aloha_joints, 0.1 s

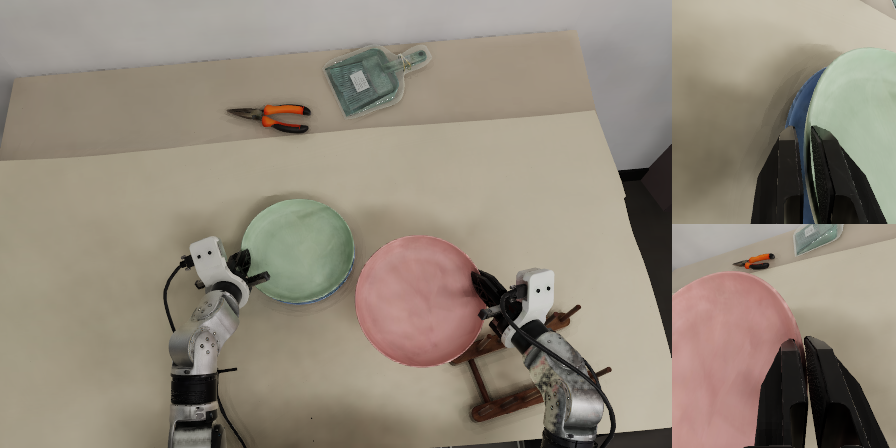R joints -21 -51 -24 0 66 57 20, 357 -250 166, 85 42 -33, 28 -88 -39, 5. L joints -50 12 8 24 -44 47 24, 451 111 58, 80 -15 -58, 14 -90 42, 4. Camera 71 -33 1015, 41 -1 -91, -4 -100 0
[-0.869, 0.206, 0.141, 0.418, -0.759, 0.824, 0.418, 0.05, -0.368, -0.897, -0.412, 0.002, 1.153, 0.994, 0.342, 0.05]

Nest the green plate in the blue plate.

[-0.873, 0.193, 0.093, 0.521, -0.695, 0.689, 0.328, 0.00, -0.368, -0.897, -0.412, 0.002, 1.153, 0.994, 0.342, 0.00]
